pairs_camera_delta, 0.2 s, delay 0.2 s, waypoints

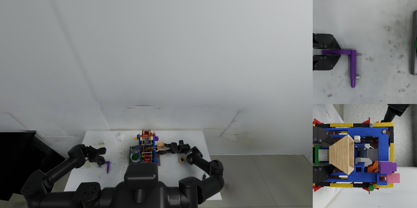R 5 384 1131, -100 4 -7, -8 -74 67, 38. L -466 508 1161, 17 64 75, 11 74 -66, 11. Camera 1232, 2 -67 -74

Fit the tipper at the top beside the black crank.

R: position x=+25 y=-1 z=+2 rotation rx=-0.4 ry=+0.0 rz=+0.3 grip=+1 | L: position x=+0 y=-16 z=-18 rotation rx=-0.1 ry=+0.4 rz=-0.1 grip=-11
